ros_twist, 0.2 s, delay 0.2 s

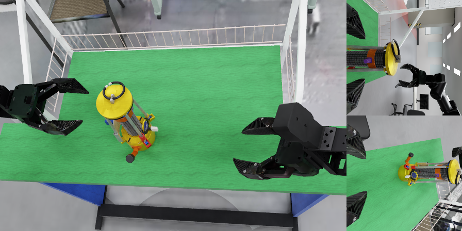R 377 -204 194, 22 74 -64, 96 -29 0, 60. L 447 137 219, 2 -99 -12, -100 -2 0, 72. Camera 160 -200 874, 38 19 -91, 10 -98 -16

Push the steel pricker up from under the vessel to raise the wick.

right_twist: {linear: {x: 0.000, y: 0.000, z: 0.000}, angular: {x: 0.00, y: 0.00, z: 0.00}}
right_gripper: {position: 0.060}
left_twist: {linear: {x: -0.053, y: 0.099, z: -0.010}, angular: {x: 0.41, y: 0.04, z: 0.27}}
left_gripper: {position: 0.073}
